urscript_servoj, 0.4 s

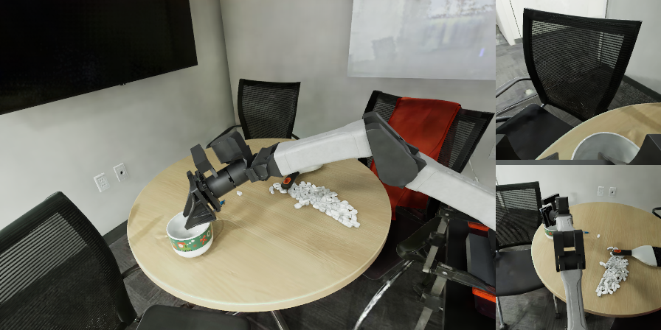R joints 16 153 134 -4 -33 -14, 640 277 139, 58 74 -33, 79 -61 0, 45. Camera 214 567 548, 53 -69 -49, -82 -56 -10
servoj([0.2865, 2.6751, 2.3313, -0.0682, -0.5838, -0.2384])
rq_move(99)

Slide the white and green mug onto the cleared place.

servoj([0.2923, 2.7073, 2.3541, -0.0730, -0.6014, -0.2511])
rq_move(96)
